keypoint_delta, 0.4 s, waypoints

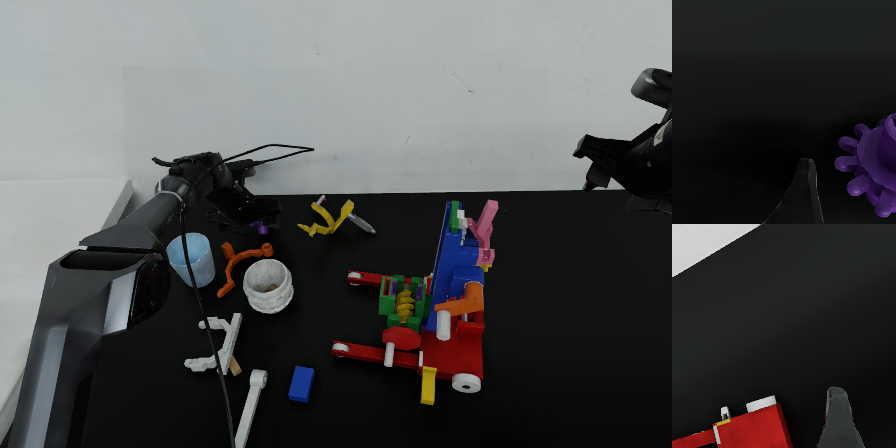R 322 357 373, 10 86 50, 86 17 -47, 45. L -181 607 567, 22 92 33, 98 -21 -5, 65. Camera 635, -3 73 68, 100 4 0

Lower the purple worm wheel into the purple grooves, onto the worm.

R500500500496499502504501498 L500500501459509501540491497
